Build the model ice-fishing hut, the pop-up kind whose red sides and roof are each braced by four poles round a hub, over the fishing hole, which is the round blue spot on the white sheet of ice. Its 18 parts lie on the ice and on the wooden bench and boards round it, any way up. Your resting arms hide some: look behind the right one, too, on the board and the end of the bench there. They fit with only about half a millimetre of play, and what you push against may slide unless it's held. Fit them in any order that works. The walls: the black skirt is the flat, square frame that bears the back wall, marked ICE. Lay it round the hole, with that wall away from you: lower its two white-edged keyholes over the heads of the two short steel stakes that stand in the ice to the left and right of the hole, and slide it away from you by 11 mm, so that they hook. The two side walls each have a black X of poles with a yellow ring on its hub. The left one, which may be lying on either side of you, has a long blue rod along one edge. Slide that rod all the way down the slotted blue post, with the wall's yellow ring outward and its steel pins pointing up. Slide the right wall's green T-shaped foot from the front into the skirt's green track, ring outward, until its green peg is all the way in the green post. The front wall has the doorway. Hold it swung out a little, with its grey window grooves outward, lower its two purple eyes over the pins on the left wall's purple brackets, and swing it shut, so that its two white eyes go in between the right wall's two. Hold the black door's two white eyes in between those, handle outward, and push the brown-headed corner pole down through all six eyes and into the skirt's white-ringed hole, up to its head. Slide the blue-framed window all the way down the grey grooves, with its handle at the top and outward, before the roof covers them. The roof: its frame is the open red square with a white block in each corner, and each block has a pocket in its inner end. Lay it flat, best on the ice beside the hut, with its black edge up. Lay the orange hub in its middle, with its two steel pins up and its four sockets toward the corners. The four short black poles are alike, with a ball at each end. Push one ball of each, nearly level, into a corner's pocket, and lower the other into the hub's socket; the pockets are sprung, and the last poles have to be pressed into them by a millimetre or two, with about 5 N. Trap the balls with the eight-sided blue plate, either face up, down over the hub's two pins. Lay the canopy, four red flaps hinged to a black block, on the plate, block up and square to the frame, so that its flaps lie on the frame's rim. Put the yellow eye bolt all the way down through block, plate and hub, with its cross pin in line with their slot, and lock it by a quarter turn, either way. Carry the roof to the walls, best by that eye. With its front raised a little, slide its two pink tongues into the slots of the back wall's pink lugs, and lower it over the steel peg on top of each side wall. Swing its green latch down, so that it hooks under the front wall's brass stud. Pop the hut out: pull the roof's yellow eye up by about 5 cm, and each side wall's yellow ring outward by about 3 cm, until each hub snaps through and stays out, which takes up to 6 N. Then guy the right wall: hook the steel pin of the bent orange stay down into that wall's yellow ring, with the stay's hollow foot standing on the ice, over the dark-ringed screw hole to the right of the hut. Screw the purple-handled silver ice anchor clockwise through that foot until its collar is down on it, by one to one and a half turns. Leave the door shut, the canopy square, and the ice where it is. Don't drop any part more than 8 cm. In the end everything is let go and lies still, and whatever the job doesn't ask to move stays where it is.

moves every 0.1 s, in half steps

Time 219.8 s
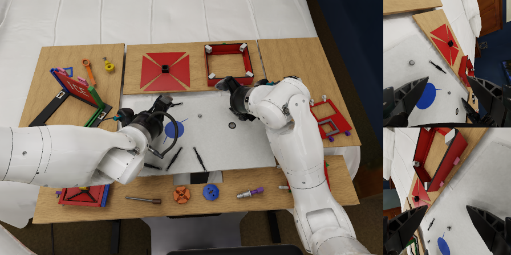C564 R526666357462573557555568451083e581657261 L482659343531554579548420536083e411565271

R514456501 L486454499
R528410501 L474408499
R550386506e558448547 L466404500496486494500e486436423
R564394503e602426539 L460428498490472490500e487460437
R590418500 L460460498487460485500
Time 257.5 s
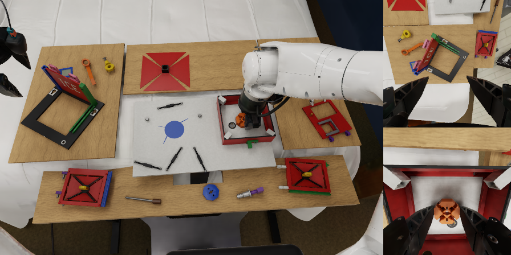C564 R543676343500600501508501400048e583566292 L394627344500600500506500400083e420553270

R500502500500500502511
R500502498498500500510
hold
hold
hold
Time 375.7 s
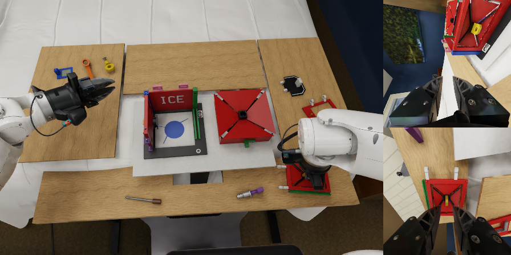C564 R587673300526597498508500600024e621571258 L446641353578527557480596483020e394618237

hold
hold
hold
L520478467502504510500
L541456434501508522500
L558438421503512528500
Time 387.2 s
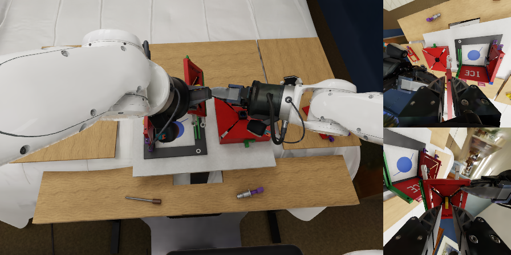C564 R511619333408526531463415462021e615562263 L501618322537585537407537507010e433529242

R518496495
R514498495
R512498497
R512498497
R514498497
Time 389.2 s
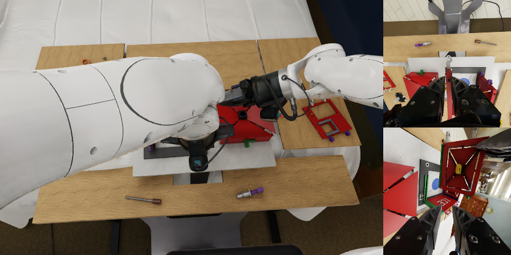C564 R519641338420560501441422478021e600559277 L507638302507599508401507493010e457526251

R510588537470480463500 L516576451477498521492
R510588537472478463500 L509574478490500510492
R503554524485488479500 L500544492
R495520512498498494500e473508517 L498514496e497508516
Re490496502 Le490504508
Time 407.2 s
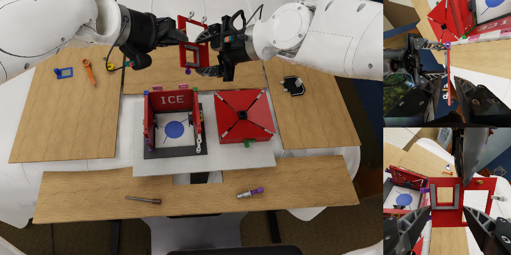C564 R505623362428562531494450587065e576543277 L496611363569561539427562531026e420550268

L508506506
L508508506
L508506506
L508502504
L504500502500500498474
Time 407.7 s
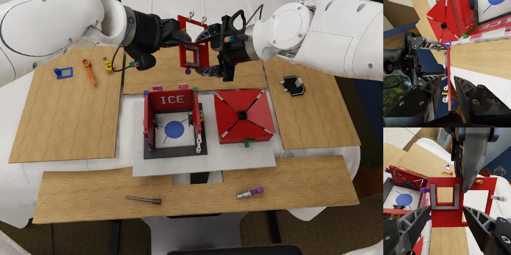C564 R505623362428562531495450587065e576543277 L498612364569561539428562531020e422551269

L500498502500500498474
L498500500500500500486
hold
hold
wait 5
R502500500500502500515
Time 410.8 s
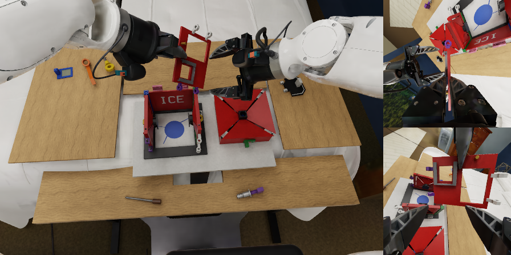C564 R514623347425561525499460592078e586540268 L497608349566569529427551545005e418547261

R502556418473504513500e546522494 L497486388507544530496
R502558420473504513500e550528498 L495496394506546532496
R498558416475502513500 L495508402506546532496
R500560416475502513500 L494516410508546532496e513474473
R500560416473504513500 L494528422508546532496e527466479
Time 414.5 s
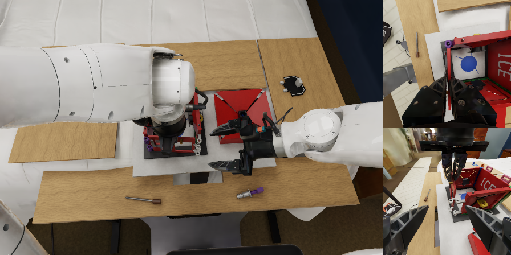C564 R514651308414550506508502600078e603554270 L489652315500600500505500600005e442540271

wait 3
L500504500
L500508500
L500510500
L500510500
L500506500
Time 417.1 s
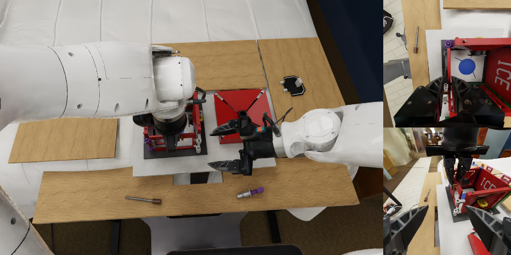C564 R514651308414550506508502600078e602553270 L489654317500600500492500600015e443542273

hold
hold
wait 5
R465486476499500486482 L500478500
R432472453497502472482 L502456500
R407476434500496466471 L501432516513502489500
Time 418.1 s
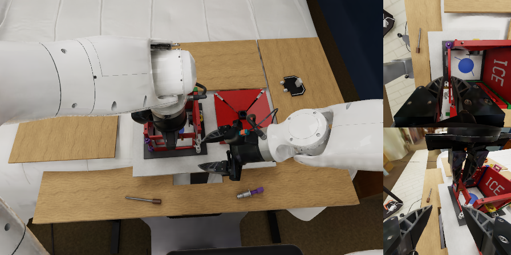C564 R506649302422562507511503599057e595547269 L490648318502600502492499600015e440540270

R407498434500496466480 L499422528525502479500
R411526434500496468471e404476534 L496434534533504470500
R417544436500496468480e396494547 L498454538540506466500
R423562438497496472490 L494464538542506464507
R427572444497496474500 L496464536540506462507
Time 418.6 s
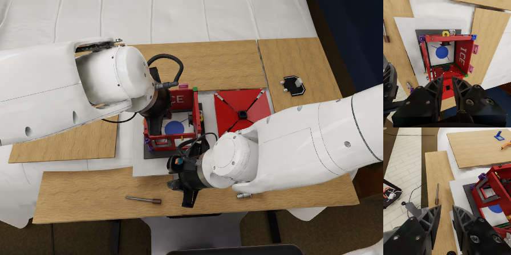C564 R486659289443582507513501599023e569543277 L489632329531589535491466594019e419543255

R436584451497498476500 L496464534540506462508
R438588455497498480500 L498462536542506462505
R446590465497498486500e404570547 L498462536540506462500
R449586478498496492500e424580546 L496464536540504462500
R469552486 L496464538540504462500
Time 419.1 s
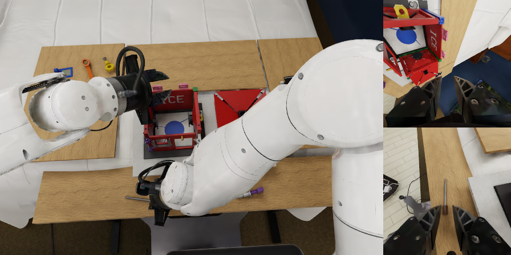C564 R474678282454589506513500599023e545555288 L488622340556557560480439577025e401558246

R488518491 L496466536540506462500
L494464540540506462500
L490464542540504462500
Re508508506 L493482526521502479500
Re508508506 L496500508
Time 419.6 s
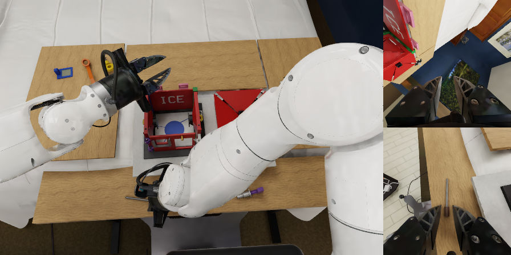C564 R473681281455589505512500599023e544558290 L487613349570516569462426556025e396570248

R496498500
R496498500
R496498502
hold
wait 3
R492514500
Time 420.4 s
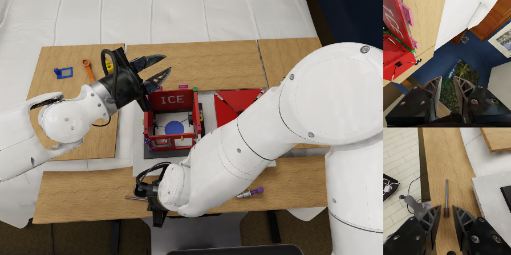C564 R472681281454589505512500599023e544559290 L487613349571516569462426556025e396570248

R484528501
R488528499
R492524502e497532516
R492522502e503534518
R490518500
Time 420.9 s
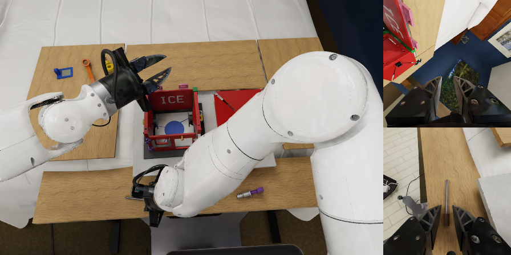C564 R469686282454589505512500599023e542566293 L487613349571516569462426556025e396570248

R492514498
R496510500
R496512502e506522510
R496512502e507526512
R494512498
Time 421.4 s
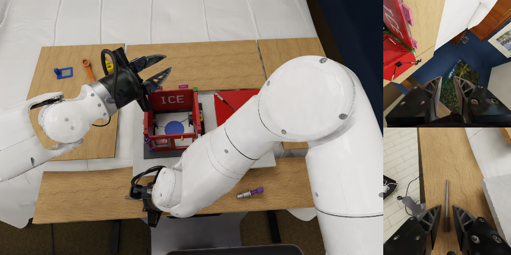C564 R468689282454589505512500599023e542570295 L487613349571516569462426556025e396570248

R494510498
R498506500500500498477
R500502500500500498477e504508504
R500500500500500500490e506508504
R500500500
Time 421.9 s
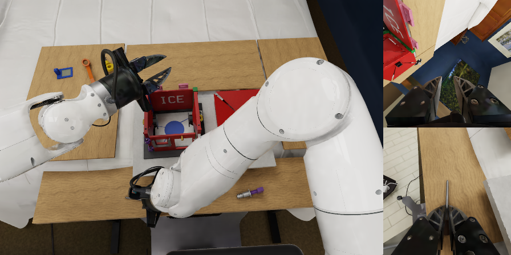C564 R467690282455589505512500599005e542571296 L487613349571516569462426556025e397569249

hold
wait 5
R500474500 L517504517
R500446500 L534508536
R508414504498512506496 L525506525
R518398505494522510496 L506504508
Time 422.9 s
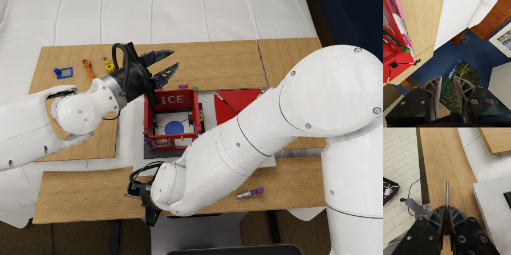C564 R469678282453588506517503598005e550565294 L492613353571516569462426556025e400567255

R533390512489532514496e613460489
R541388518487540517496e631470484
R547394528483548521496
R548398536483550523496
R552404549485552523496
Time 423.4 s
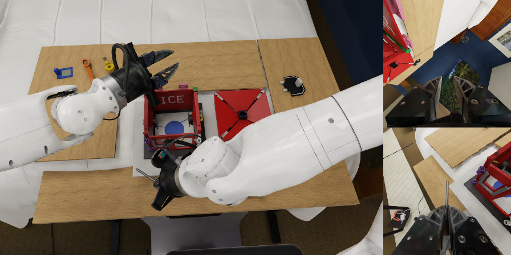C564 R481653288443581514552522582005e581558287 L492614353571516569462426556025e400567255

R552408553485550523496
R551414558483550521496
R551418564483552521496
R551422568485552523496e589536448
R551426572485550523496e578544454
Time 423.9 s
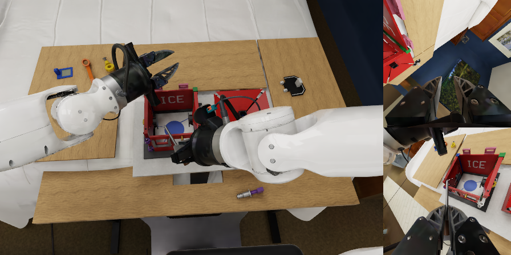C564 R494633304439573530576545546005e606562274 L492614353571516569462426556025e400567255

R550436576483550523496
R552438585483552523496
R552444589483552521496
R552446595483552521496e537630522
R548458594481550527496
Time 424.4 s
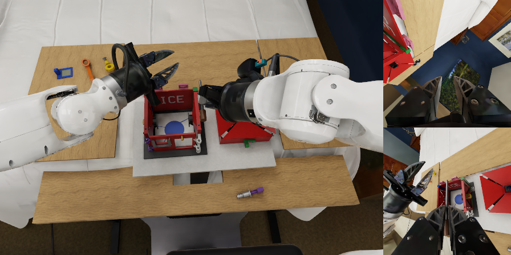C564 R508618326444568548577563501005e617579271 L492614353571516569462426556025e400567255

R547466596479550527496
R547474600479550523496
R543476602481548523496
R541486604483544521496
R541490608483542519496
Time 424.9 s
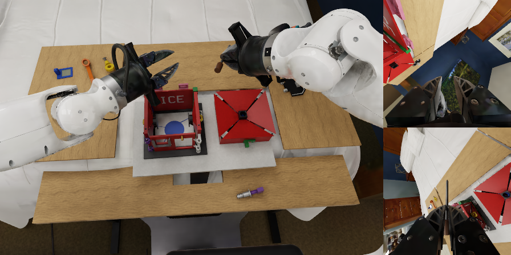C564 R519612350453566559557574463005e615592276 L492614353571516569462426556025e400567255

R525502605485540517496e460532544
R507510602487536517496e447538552
R455522554489520512496
R419524514496506504496
R398522493e430534549
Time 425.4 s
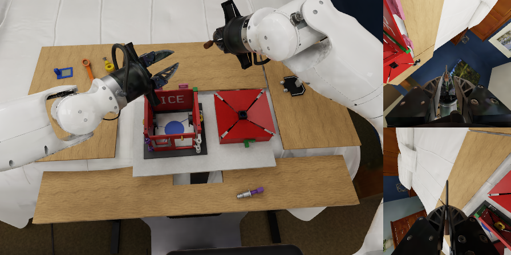C564 R513616368461567564538575445005e603598288 L492614353571516569462426556025e400567255

R402522493e426542545
R436514493
R478504497
R502498504
hold
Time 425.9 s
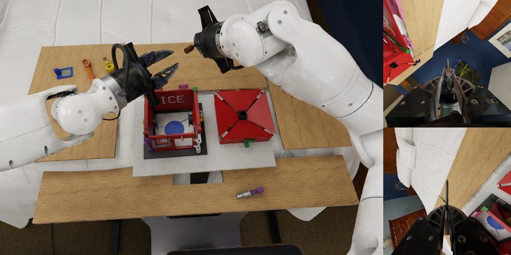C564 R503618368461567563538574445005e594602293 L492614353571516569462426556025e401567256

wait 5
L513502513
L523506521
L521502517
L515502515
L515500517
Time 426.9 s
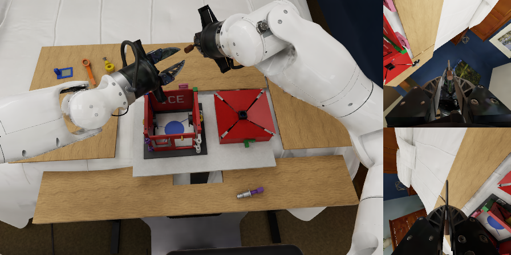C564 R503618368460567563538574445005e594602293 L496615357571516569462426556025e404565261

L515500515
L513500513
L510500508
L508498508
L508498508
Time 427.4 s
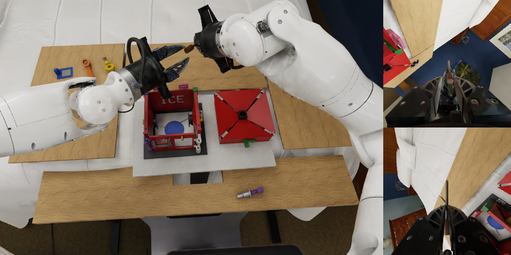C564 R503618368460567563538574445005e594602293 L498616359571516569462426556025e406565264

L510500508
L510500510
L506498506500498500476
L504496502500498500476
L504500498500500500488
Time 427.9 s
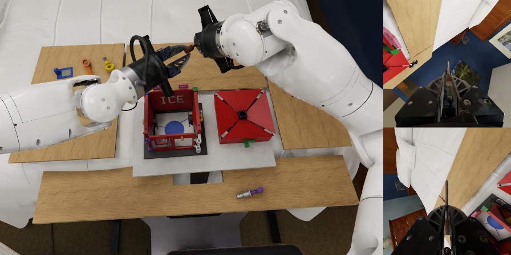C564 R503618368461567563538574445005e594602293 L499616361570516570462426555013e408565266

L504500498500500500488
L502500498500500500488
L502500498
L504500498
L504500498
L502500498
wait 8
R500500500500500500515
R500500500500500500515
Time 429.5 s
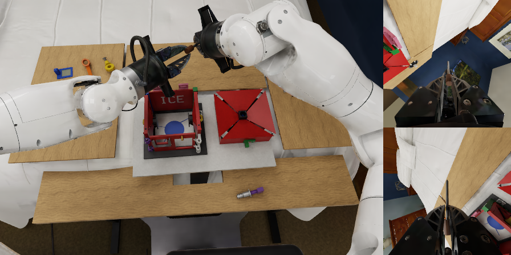C564 R503618368460567563538574445013e594602293 L500616360570516570462426556013e408565266

R500500498500500500511
L498496504
L498496504
L498498504
L498498504
R506490490 L498498504
R513480483 L498498504
R524460465 L498498504
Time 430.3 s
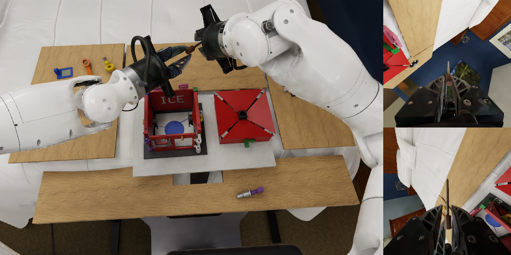C564 R504616366461567563538574445019e595602293 L500616360570516569462426556014e408565266

R530446451e523496487
R519460471e510502492
R504486492
R500504500
hold
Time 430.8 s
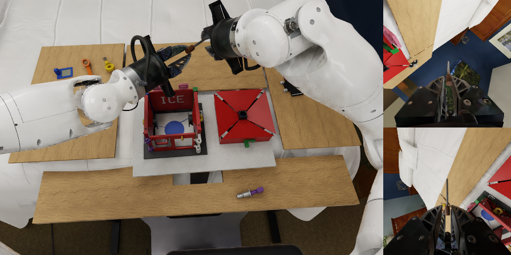C564 R508609360460567563538575445019e600601290 L500616361570516570462426555014e408565266

hold
R542528502507492486500
R584554506513484471500
R610570509516484465500
R606568505516482465500
R606568503516482465505
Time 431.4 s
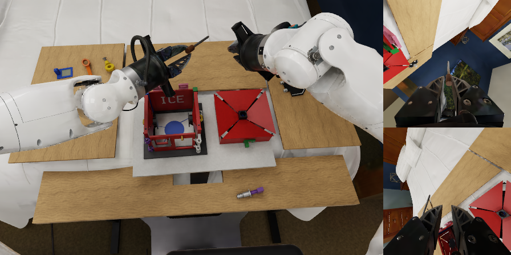C564 R529621361468567567564568463020e612603279 L500616361570516570462426555014e408565266

R604568505516482465505
R606570503516482467505
R606572503516484467500
R608572501516484465500
R604572501514482465500
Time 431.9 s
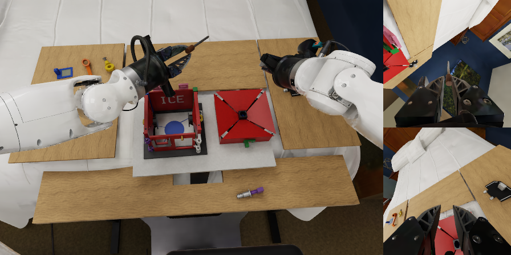C564 R555637363476563574587548487025e624604261 L500616361570516570462426555014e408565266

R606572501514482465500
R606572501514482465500
R608574501514484465505
R610574501514484465505
R608576499514482465500
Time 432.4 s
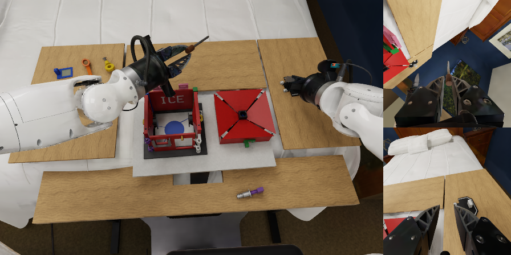C564 R578651365481558580597521507030e629602248 L500616361570516570462426555014e408565266

R610574499514484465500
R583574518509488474500
R556574537505492482500
R523546527502496490500
R506520506
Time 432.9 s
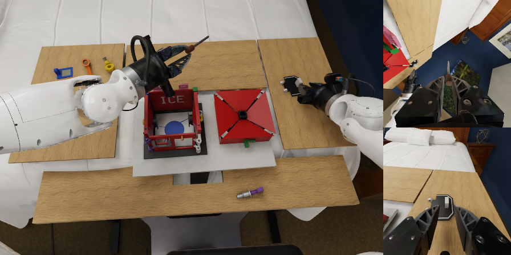C564 R596666371485554583598500519030e629604248 L500616361570516570462426555014e408565266

hold
hold
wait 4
R499512514
R497520526
R495518524
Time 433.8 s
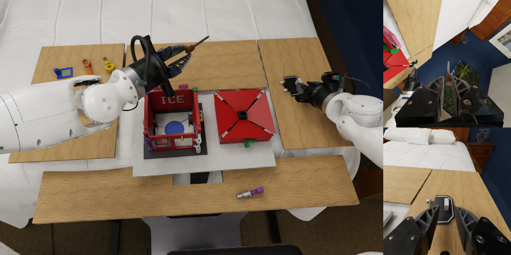C564 R595668374485554583598499518030e628606251 L500616361570516570462426555014e408565266

R495514518
R497512516
R497512516
R497508514
R498506510
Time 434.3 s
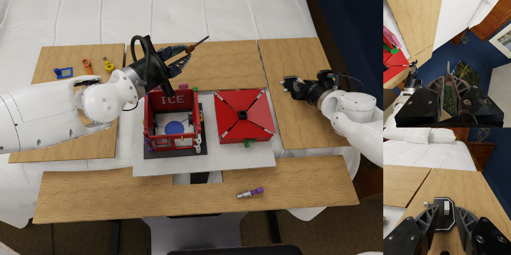C564 R594671377485554583598499518030e626608255 L500616361570516570462426555014e408565266

R498504508
R500506510
R498506510
R498504508
R498502506500498500470
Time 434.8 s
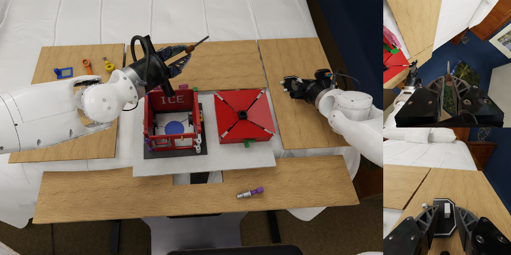C564 R594672379485554583598499519023e626609256 L500616361570516570462426555014e408565266

R500500502500498500470
R502498500500500500484
R502498500500500500492
R502498500500500500492
R500498500500500500492
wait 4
R500472500 L503492480497518518490
R502446500 L508484462492534534490
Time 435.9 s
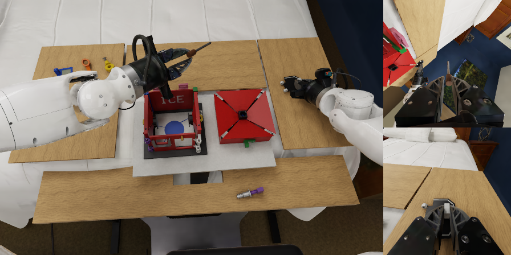C564 R594670379484555582598499519010e626608255 L501616357574524562474425561014e408562265

R487426477504488500492 L504472462496538538490
R472428449506474498492 L506480460494538538490
R462448418508460494492 L506486458494538538490
R455462404508454492492 L506486460494538538490
R451476402508450490492 L506490460494538538490
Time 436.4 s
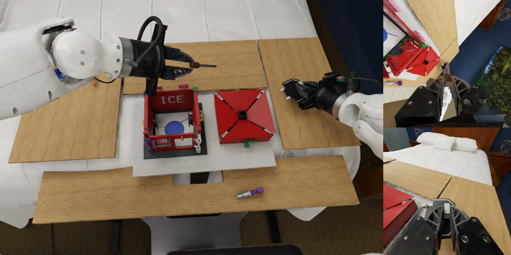C564 R584656362461551576587493549010e631600241 L503613345577555531524429566014e414552262

R446478405509446488492 L506490460496538538490
R446482411509446486492 L506494460494538538490
R444480417509448484492 L508496460494538538490
R442480423511448482492 L508500460494538538490
R441476427513448483492 L508500460494540536490
